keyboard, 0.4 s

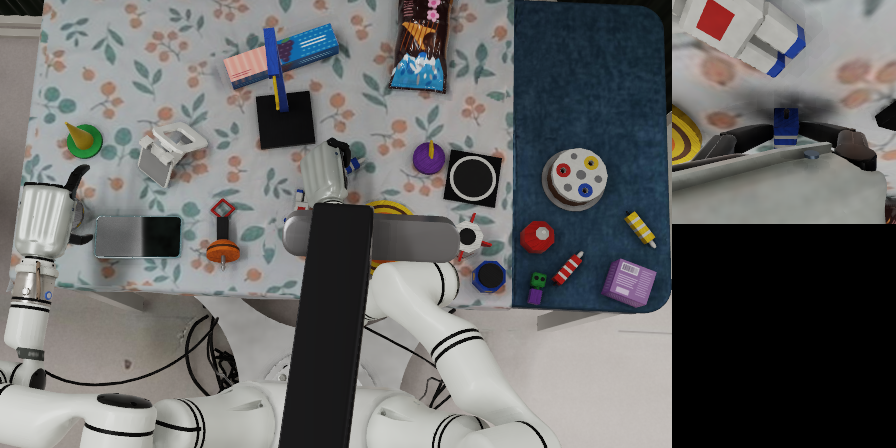R 7 1442 382, 43 87 25, -50 0 86, 17, tips -4 82 128, -2 123 134, -12 91 82, -30 90 78, -49 95 76. L -412 1318 301, 43 80 42, 4 -48 88, 105, tips 14 36 132, 14 156 141, 22 87 83, 39 88 76, 57 95 71. Camera 1449, 0 98 20, 100 0 0

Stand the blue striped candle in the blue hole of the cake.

R> d13 r30 s2 e1 j3 x17
